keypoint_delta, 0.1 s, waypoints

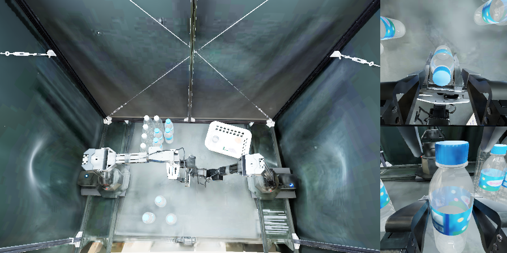R -82 1133 262, -100 1 7, 7 0 100, 49. L -73 1056 265, 0 100 -1, -1 1 100, 57. Camera 1252, 2 90 45, 100 -2 0

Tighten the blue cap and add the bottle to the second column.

R500500500501500521499500479 L502500498501500492499501512
